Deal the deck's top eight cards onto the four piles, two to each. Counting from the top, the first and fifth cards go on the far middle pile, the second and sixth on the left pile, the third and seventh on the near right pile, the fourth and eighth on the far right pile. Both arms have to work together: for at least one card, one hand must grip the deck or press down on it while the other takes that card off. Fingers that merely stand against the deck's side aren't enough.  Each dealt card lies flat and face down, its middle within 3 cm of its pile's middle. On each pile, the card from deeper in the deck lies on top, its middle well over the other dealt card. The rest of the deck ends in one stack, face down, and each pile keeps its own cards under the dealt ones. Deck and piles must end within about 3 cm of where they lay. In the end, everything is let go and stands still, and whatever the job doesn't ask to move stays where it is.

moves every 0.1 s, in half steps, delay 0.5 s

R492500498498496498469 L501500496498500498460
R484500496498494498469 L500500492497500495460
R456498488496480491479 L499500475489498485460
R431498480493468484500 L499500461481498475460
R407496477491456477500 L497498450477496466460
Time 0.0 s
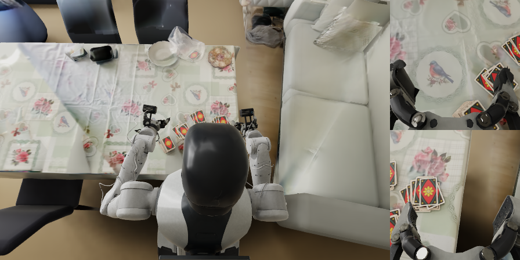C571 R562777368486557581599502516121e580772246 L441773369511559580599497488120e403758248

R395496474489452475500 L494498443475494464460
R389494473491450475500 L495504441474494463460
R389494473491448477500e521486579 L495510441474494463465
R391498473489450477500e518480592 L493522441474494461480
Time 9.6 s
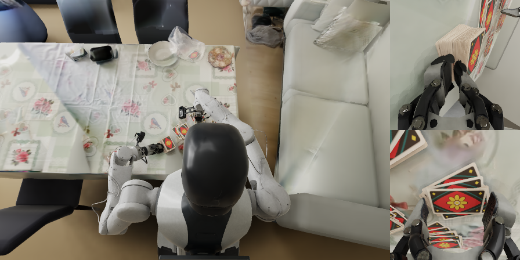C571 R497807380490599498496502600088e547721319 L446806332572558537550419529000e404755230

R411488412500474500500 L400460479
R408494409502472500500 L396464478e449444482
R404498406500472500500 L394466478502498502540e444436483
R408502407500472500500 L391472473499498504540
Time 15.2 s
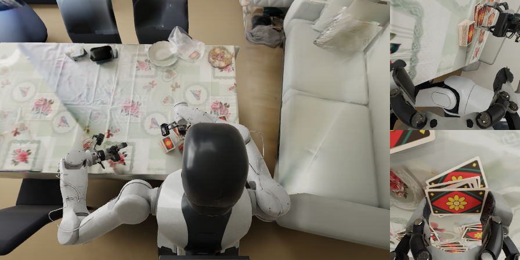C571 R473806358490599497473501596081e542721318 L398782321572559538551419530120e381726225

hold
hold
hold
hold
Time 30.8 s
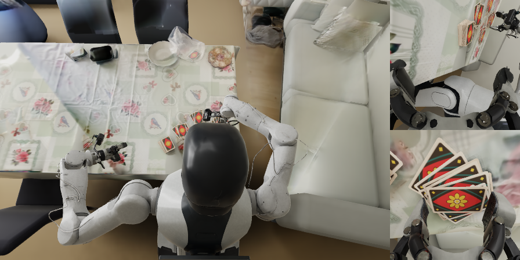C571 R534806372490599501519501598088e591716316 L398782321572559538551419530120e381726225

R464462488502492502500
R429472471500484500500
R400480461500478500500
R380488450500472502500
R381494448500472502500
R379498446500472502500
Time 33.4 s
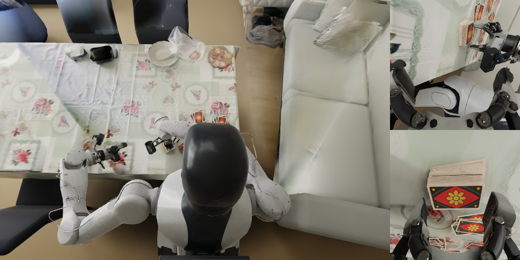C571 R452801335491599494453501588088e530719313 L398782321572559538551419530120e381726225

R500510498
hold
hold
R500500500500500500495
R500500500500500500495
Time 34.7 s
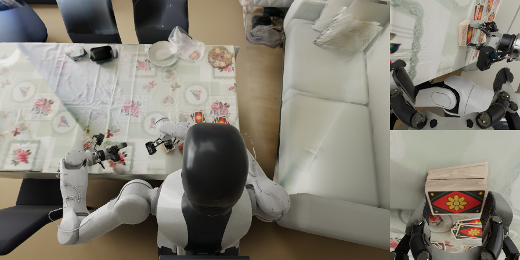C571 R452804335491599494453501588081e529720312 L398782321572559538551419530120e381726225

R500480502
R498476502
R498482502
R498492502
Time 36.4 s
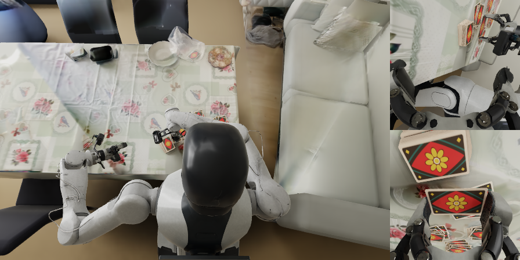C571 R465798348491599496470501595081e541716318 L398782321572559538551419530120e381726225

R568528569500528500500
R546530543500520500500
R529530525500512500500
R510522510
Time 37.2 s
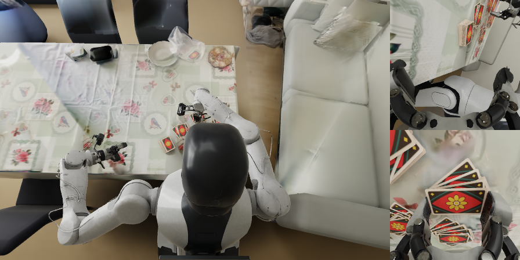C571 R497803380489599501514500599081e551719320 L398782321572559538551419530120e381726225

hold
hold
hold
hold
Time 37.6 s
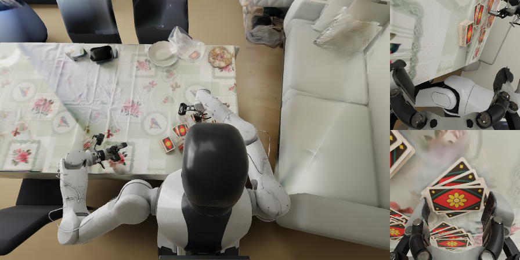C571 R498806381489599501516501599087e550720320 L398782321572559538551419530120e381726225

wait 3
R498484500
R498468500
R484460490502494500500
R474464478502488500500
R445476446502476500500
R426482428502470500500
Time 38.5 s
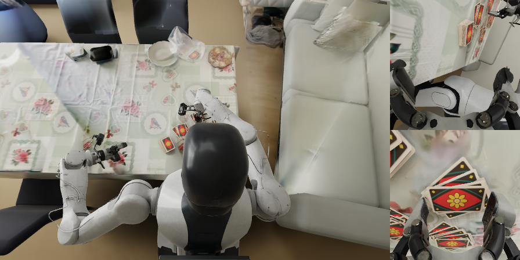C571 R498806381490599500516502599088e550720320 L398782321572559538551419530120e381726225

R411490412500464500500
R407496411500462500500
R406500409500462500500
R407502405500462500500
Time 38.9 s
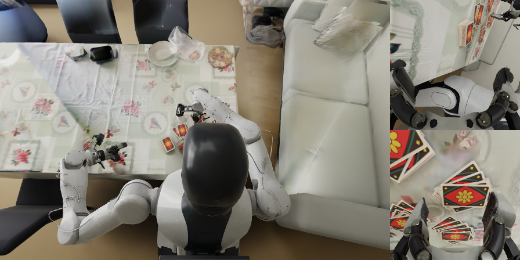C571 R494800377490599500510501600088e552718321 L398782321572559538551419530120e381726225

R410504408500462500500
R412506410500464500500
R428510428502472500500
R444512442502478500500
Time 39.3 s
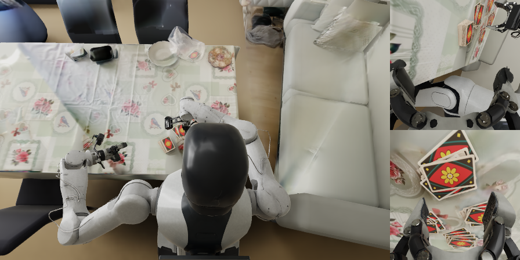C571 R476798360490599497486501599088e547717320 L398782321572559538551419530120e381726225

R467512466500486498500
R480510479500492500500
R493508496
R500506500
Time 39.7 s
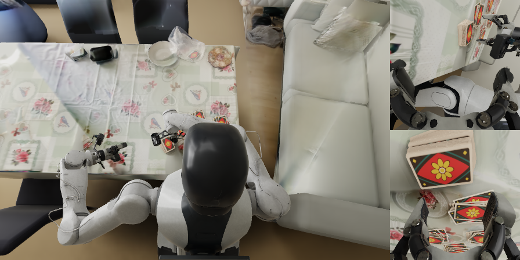C571 R457799340490599495459501591088e535718316 L398782321572559538551419530120e381726225

hold
hold
hold
hold
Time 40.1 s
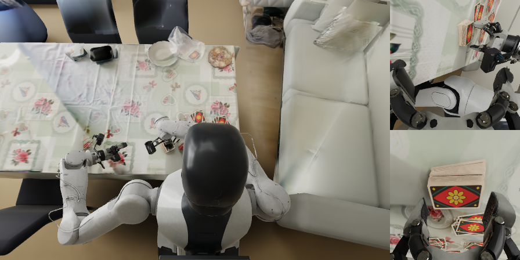C571 R452801335491599494453501588088e530719313 L398782321572559538551419530120e381726225

R502510500
R502518502
R502518502
R500510500
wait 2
R500500500500500500495
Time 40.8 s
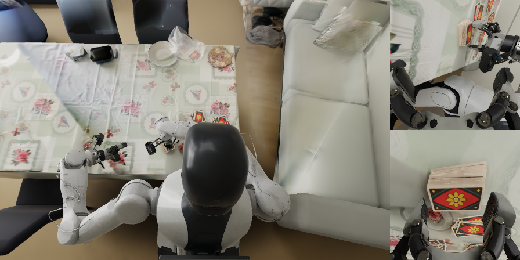C571 R452803335491599494453501588088e530719313 L398782321572559538551419530120e381726225

R500500500500500500495
R500500500500500500495
R500500500500500500495
R500500500500500500495
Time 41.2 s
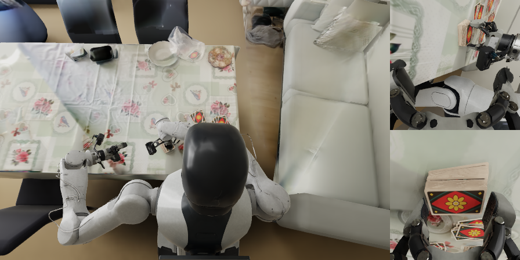C571 R452804335491599494453501588088e529720312 L398782321572559538551419530120e381726225

R500500500500500500495
R500500500500500500495
R500500500500500500495
R500494500500500500509
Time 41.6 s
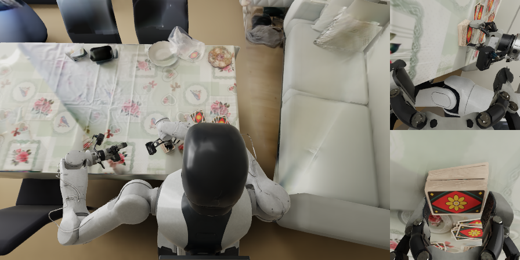C571 R452804335491599494453501588081e529720312 L398782321572559538551419530120e381726225

R500488500
R500480500
R501476504
R499482504
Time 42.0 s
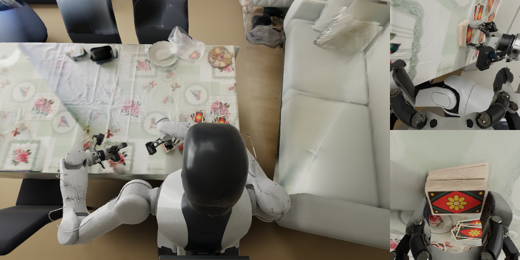C571 R452804335491599494453501588081e530720312 L398782321572559538551419530120e381726225

R500492502
hold
hold
R502498502
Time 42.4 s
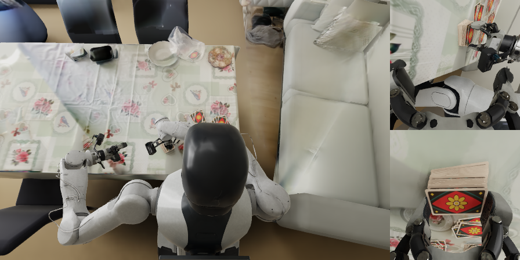C571 R452802334491599494453501588081e530719313 L398782321572559538551419530120e381726225

hold
hold
hold
hold
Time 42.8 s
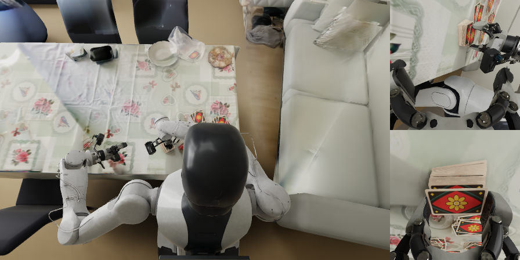C571 R452801334491599494453501588081e530718313 L398782321572559538551419530120e381726225

hold
R505492507500502500507
R509486512500504500500
R529486535500516500500
R545488553500526500500
R561500573500536498500
R566510579500538500500
R564522572500534500500
R556530562500530500500
R534532539500520500500
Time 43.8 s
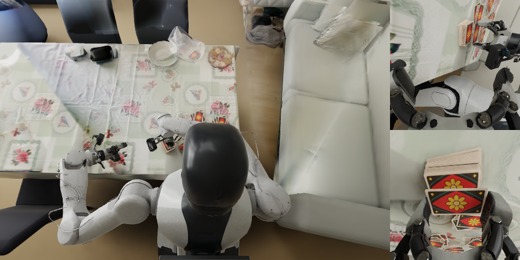C571 R456799339490599495460501592081e534717315 L398782321572559538551419530120e381726225

R525532526500514500500
R512526509500506500500
R507520504
R502512500498500498514
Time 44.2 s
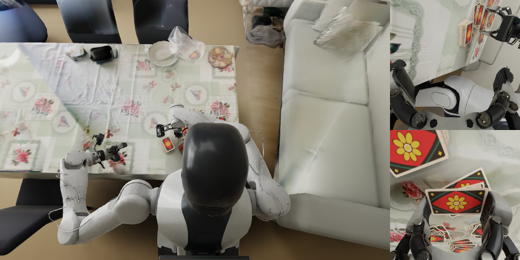C571 R469801355489599498486501599081e541718318 L398782321572559538551419530120e381726225

R502508498498500498507
R499504496
R501504496
R500504498
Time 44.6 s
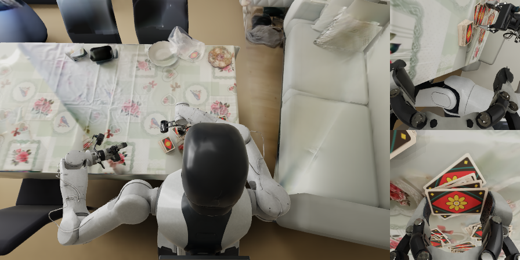C571 R472806359489599499492500600081e542720318 L398782321572559538551419530120e381726225

R500504498
hold
hold
hold
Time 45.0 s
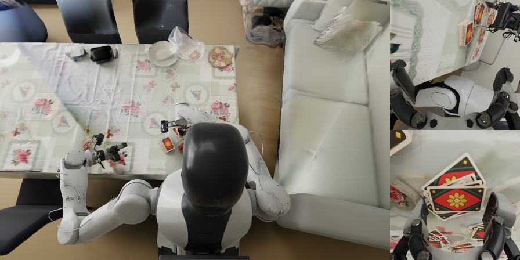C571 R472806359490599498492501600088e541721317 L398782321572559538551419530120e381726225

hold
R498484500
R498470500
R488462491502494502500
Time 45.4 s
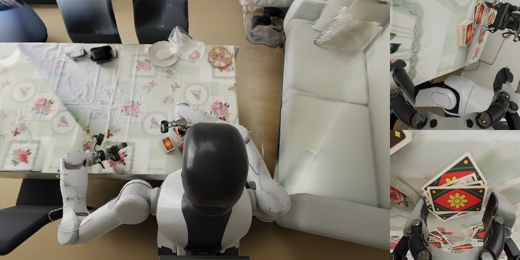C571 R472807359490599498492501600088e541721317 L398782321572559538551419530120e381726225

R480464481502488502500
R459474454500476500500
R444482438500468500500
R433494425500464500500
R434502428502464500500
R445508436500470500500
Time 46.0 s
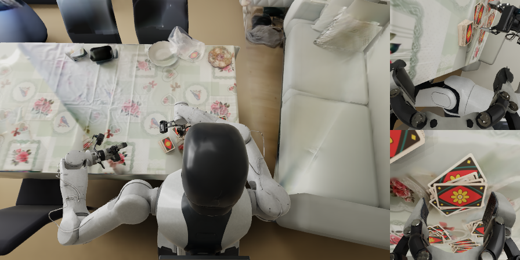C571 R470801356490599498488501599088e541719318 L398782321572559538551419530120e381726225

R457510447500476500500
R476510472500486500500
R486510482500490500500
R497508497
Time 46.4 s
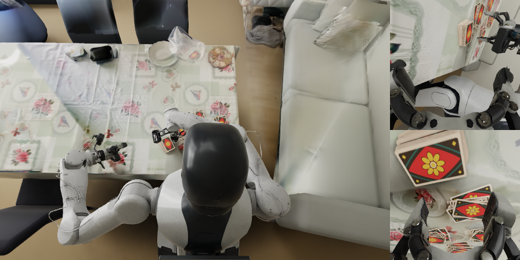C571 R460799344491599496468501595088e537718316 L398782321572559538551419530120e381726225

R498506498
hold
hold
hold
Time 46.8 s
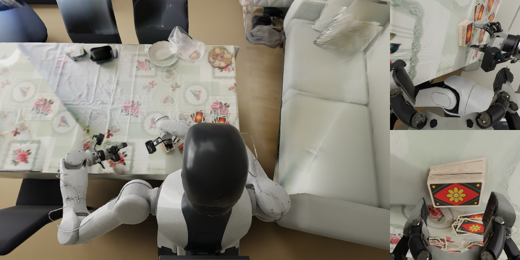C571 R452801335491599494454501589088e530718313 L398782321572559538551419530120e381726225

hold
R500508502
R498518502
R500516498
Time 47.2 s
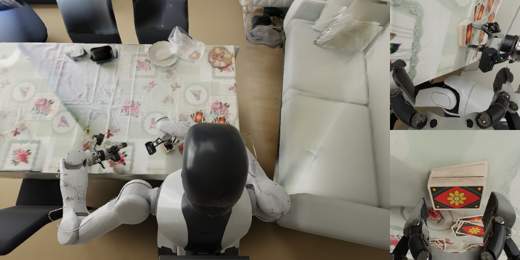C571 R452802334491599494452501588088e530719313 L398782321572559538551419530120e381726225

R500510498
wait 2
R500500500500500500495
R500500500500500500495
R500500500500500500495
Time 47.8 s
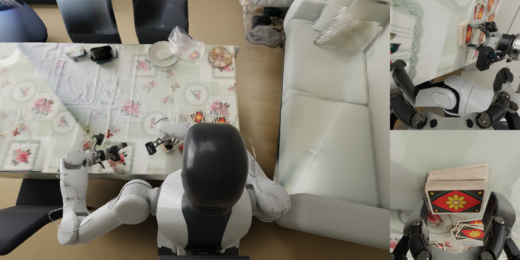C571 R452805335491599494452501588088e529720312 L398782321572559538551419530120e381726225

R500500500500500500495
R500500500500500500495
R500500500500500500495
R500500500500500500495
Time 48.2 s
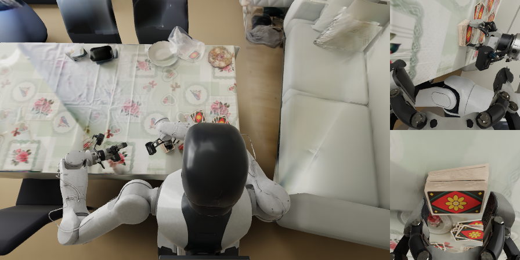C571 R452805335491599494452501588084e529720312 L398782321572559538551419530120e381726225

R500500500500500500495
R500494500500500500509
R500488500
R500480500
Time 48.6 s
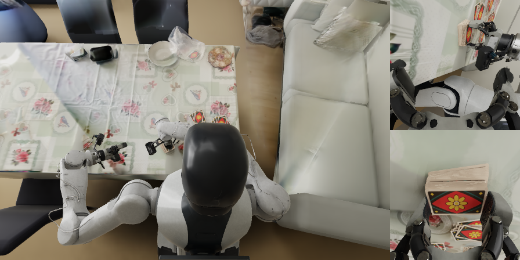C571 R452805335491599494452501588081e529720312 L398782321572559538551419530120e381726225

R500476502
R500482502
R500492502
R502498502
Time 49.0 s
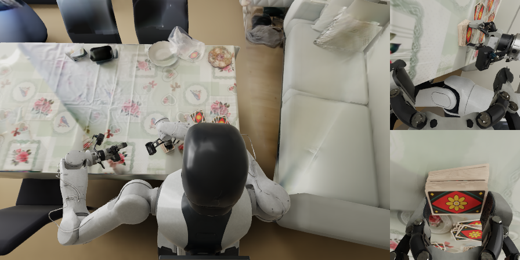C571 R452804334491599494452501588081e529720312 L398782321572559538551419530120e381726225

R502498502
R502498502
hold
hold
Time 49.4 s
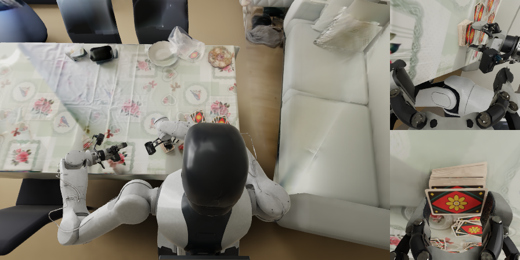C571 R452801334491599494452501588081e530719313 L398782321572559538551419530120e381726225

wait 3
R508492502500502500507
R516484502500506500500
R550482507500514500500
R580484510500522500500
R613488516500530500500
R624492512500532500500
R632498514500534500500
R631500511500534500500
